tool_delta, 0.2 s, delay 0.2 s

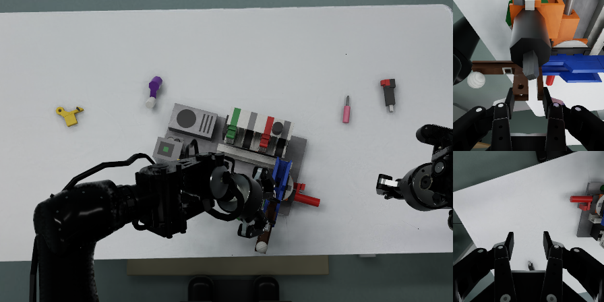R 328 1029 130, -1 100 2, -97 -1 26, 46. L 92 1116 112, 49 86 -12, 26 -2 97, 40. Camera 1243, 0 98 21, 100 0 0

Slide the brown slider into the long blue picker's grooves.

R500500500500500500499 L499505501500500500460
